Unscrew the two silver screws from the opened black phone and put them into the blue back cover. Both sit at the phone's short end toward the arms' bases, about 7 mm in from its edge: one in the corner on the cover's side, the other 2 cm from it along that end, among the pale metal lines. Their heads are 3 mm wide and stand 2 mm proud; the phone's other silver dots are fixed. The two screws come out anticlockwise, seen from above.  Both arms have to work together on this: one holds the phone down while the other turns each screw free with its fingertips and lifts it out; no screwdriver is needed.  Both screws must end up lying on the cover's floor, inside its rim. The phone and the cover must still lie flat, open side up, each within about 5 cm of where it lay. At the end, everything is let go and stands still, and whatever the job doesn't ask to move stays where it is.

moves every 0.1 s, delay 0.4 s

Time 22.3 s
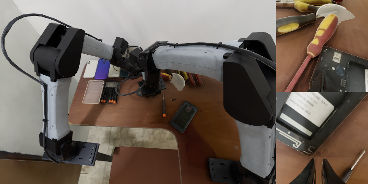C559 R511635326503600501596497528011 L508636360586550489495487401000

L498507503500498504500
L497508503500498504500
L497507503500498504500
R499500498500507501500 L497507503500498504500
R498501495500515501500 L497507503500498504500
R498501494500518500500 L497507503500498504500
R498500494500518500500 L498507503500498504500
R498500496501513501500 L498508503500498504500
R500502498501508501500 L497508503500498504500
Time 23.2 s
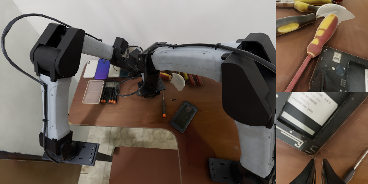C559 R511635325503600501597497525011 L508636360586550489495487401000

R501502499500504501500 L497507503500498504500
R500502500 L497507503500498504500
R500503500 L497508503500498504500
R501505499 L498507503500498504500
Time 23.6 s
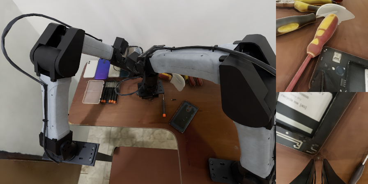C559 R511637323504600500599496511011 L508636360586550489495487401000

R501505499 L498508503500498504500
R501505499 L498507503500498504500
R501504499 L497508503500498504500
R501504499 L497508503500498504500
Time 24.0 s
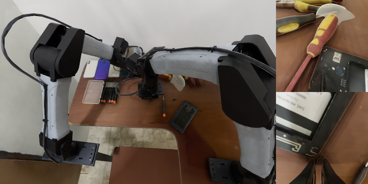C559 R510638323503600501600497508011 L508636360586550489495487401000

R502503499 L497508503500498504500
R502503499 L497507503500498504500
R502503499 L497508503500498504500
R501503499 L498507503500498504500
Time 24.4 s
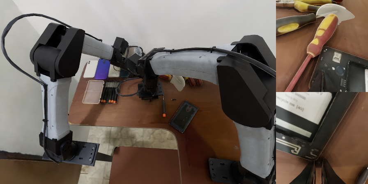C559 R510638324503600501600497508011 L508636360586550489495487401000

R502503499 L498508503500498504500
R502503499 L497508503500498504500
R502503499 L497508503500498504500
R502503499 L497508503500498504500
R502503499 L498508503500498504500
R502503499 L498508503500498504500
R502503499 L497507503500498504500
R502503499500500499495 L497508503500498504500
R502503499500500499495 L497508503500498504500
R503503499500500499495 L497507503500498504500
R503503498 L498507503500498504500
R503503498 L498508503500498504500
R503503498 L497507503500498504500
R503503498 L497507503500498504500
R504500498499500498506 L497508503500498504500
